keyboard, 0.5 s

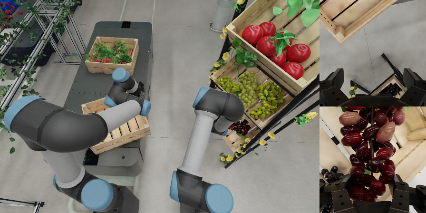R 467 1264 652, 66 75 -6, -22 12 -97, 45. L -116 907 649, 27 94 20, 20 -26 95, 85. Camera 1312, -1 84 54, 100 1 0

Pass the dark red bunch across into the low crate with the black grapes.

R> d59 f47 w26 i6 e14 l1 x38
